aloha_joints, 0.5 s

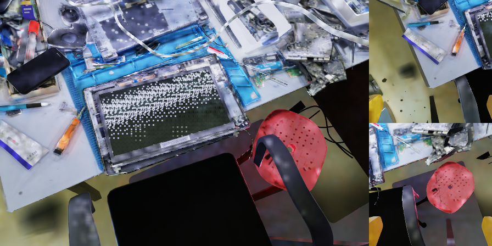R joints 5 69 81 -71 -2 10, 274 -368 272, 51 9 -86, -3 -99 -12, 94. L joints 4 76 90 -77 9 11, 292 399 283, 46 -12 -88, -15 -99 6, 94. Camera 157 109 591, 35 -16 -92, -19 -98 10
[0.074, 1.331, 1.570, -1.335, 0.162, 0.183, 1.00, 0.091, 1.202, 1.408, -1.241, -0.032, 0.169, 1.00]

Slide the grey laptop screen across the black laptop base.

[-0.043, 1.383, 1.498, -1.210, 0.254, 0.212, 1.00, 0.371, 1.115, 1.223, -1.064, 0.103, 0.565, 1.00]
